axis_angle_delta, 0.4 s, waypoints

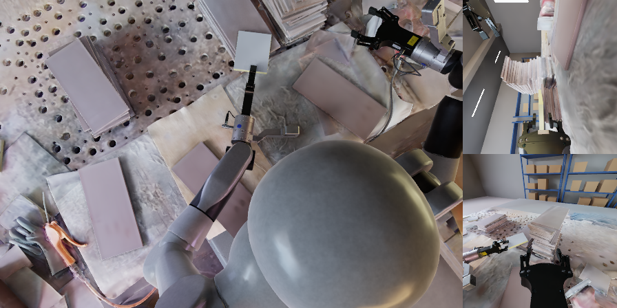R 363 -433 279, 89 36 -26, 37 -93 1, 69. L 444 -167 110, 77 -64 -1, -1 1 -100, 33. Camera 134 84 1100, 13 -8 -99, -50 -87 0

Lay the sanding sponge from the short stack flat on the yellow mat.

left position: 1.3 -1.0 0.4; rotation: -0.68 -0.61 0.40 0.6; gripper: 3.4
